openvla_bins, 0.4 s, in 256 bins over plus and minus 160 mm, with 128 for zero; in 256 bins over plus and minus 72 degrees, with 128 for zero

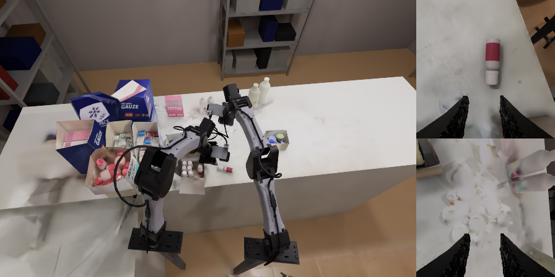R 69 -101 1086, -24 13 96, 16 -97 17, 37. L 37 101 1020, 45 49 75, -23 87 -44, 38. Camera 967, 1 -57 -82

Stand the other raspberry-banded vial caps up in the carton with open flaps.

128 128 128 128 128 128 96 128 128 128 128 128 128 99
